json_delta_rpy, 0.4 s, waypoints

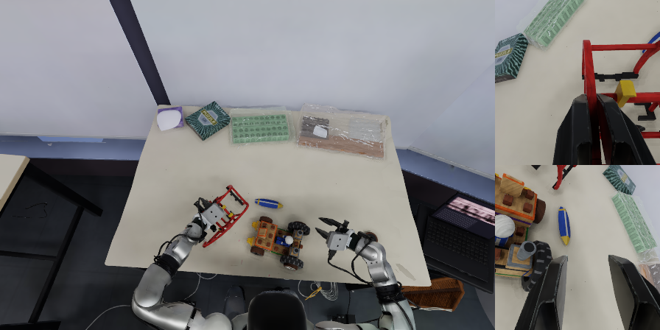R 311 -164 189, 55 72 -42, 77 -25 59, 31. L 376 185 163, 80 -36 -47, -57 -68 -45, 7. Camera 71 60 1021, 48 2 -88, 4 -100 0

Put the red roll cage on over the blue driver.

{"right": {"position": {"x": 7.1, "y": 72.2, "z": -4.0}, "rotation": {"roll": -8.9, "pitch": -23.4, "yaw": 17.9}, "grip": 0.38}, "left": {"position": {"x": -13.3, "y": -35.4, "z": 7.9}, "rotation": {"roll": 20.9, "pitch": -21.9, "yaw": -12.7}, "grip": 0.00}}
